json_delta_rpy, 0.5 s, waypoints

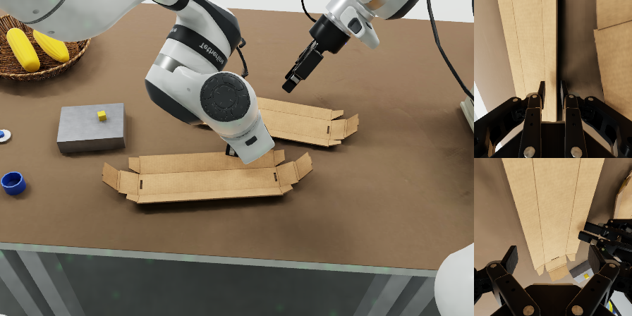R 546 -129 73, -27 56 -78, -89 16 43, 87. L 460 -37 22, 61 -11 -79, -77 15 -62, 25. Camera -246 -17 721, 66 -1 -75, 3 -100 4

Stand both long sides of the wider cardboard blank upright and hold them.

{"right": {"position": {"x": -0.1, "y": -0.1, "z": 0.1}}, "left": {"position": {"x": 13.5, "y": -4.1, "z": -2.6}, "rotation": {"roll": -0.5, "pitch": 0.3, "yaw": -0.2}, "grip": 0.20}}
